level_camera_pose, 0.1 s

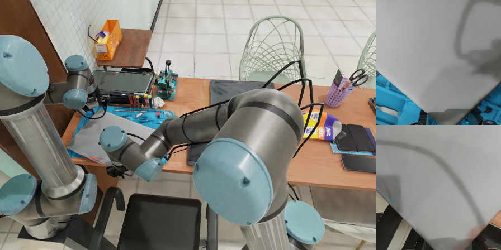R -229 856 431, -5 99 14, 93 -1 36, 54. L -421 845 749, -5 99 13, -93 0 -36, 48. Camera 887, 0 79 62, 100 0 0
R443714358495599514593499536054 L395711437495599513407500464048

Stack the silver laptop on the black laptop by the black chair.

R442707359494599515593500536036 L395705437496599513407500464036
